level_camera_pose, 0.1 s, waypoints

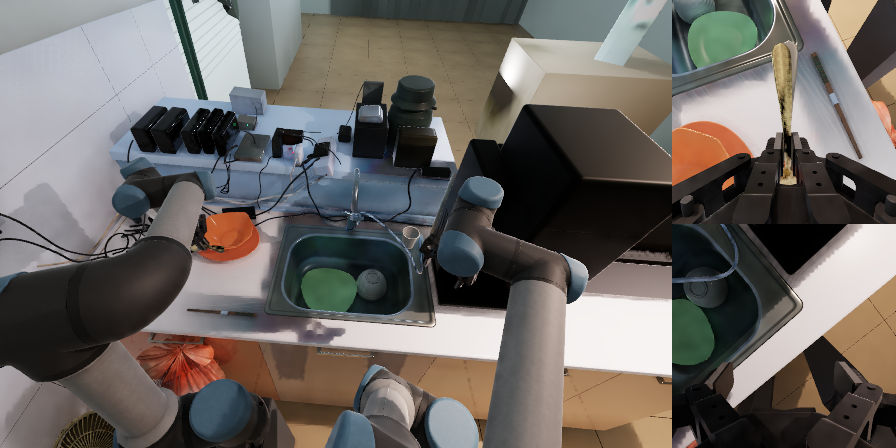R 293 667 430, 2 100 0, 70 -1 -71, 85. L -405 765 591, 40 90 -18, -42 0 -91, 7. Camera 973, 2 74 67, 100 -2 0
R573667358502600500570499429085 L399691398540590482458500409007

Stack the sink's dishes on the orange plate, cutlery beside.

L402702395530594483464495407000
